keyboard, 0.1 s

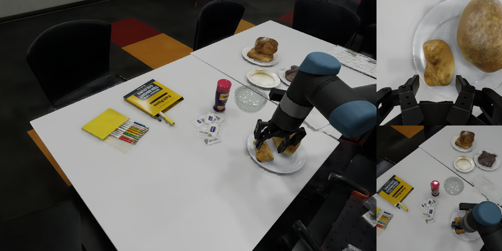R 287 550 476, -9 100 0, 99 9 -9, 58. Camera 608, 5 71 71, 100 -7 0

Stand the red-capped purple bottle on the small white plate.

> r5
